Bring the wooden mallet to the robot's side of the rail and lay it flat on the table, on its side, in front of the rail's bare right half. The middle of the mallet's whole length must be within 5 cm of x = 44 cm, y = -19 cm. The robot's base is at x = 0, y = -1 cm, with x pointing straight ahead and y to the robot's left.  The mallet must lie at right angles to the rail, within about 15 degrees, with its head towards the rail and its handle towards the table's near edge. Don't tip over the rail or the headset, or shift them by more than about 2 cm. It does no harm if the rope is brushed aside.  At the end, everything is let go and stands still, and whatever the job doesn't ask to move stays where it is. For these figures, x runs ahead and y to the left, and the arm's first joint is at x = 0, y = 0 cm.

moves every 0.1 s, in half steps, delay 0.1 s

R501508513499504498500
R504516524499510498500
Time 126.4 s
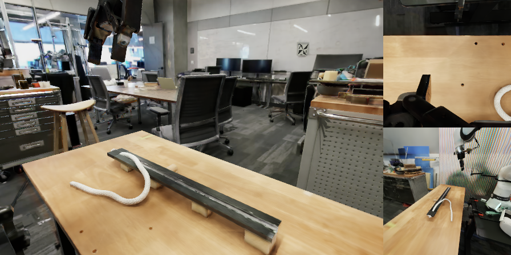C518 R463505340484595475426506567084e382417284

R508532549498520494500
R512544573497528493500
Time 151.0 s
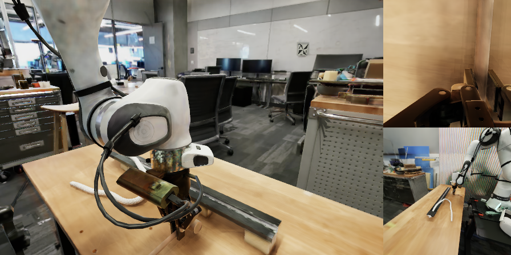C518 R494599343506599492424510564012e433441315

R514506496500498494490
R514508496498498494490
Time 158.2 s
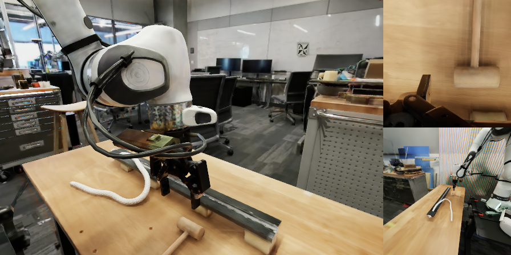C518 R495577342509599492424512563084e420429307

R503504501
R503504501
R503504501
R503504501
R503504501
R503504501
R503504501
R503502503
R503502503
R503502503
R505500502
R505500502
R505500502
R505500502
R505500502
R503500503
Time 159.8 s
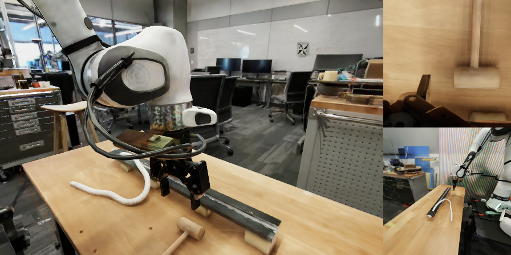C518 R495577342508599492424512563084e420429307

hold
hold
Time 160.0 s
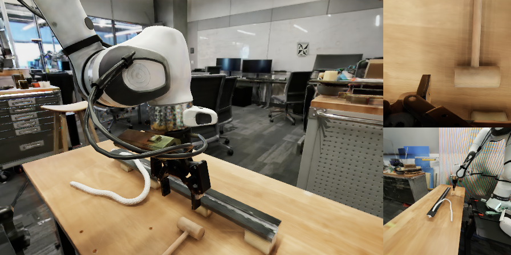C518 R496577342509599492424512563084e420430307

hold
hold
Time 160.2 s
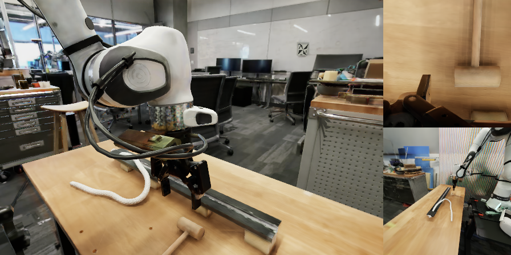C518 R496577343509599492424512563084e420430307

hold
hold
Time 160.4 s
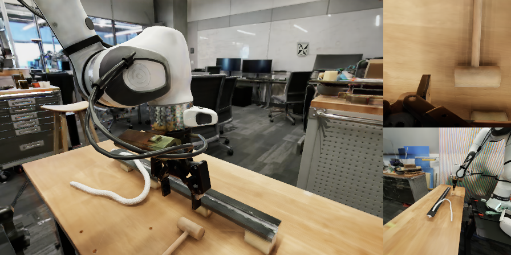C518 R496577343509599492424512563084e420430307

done
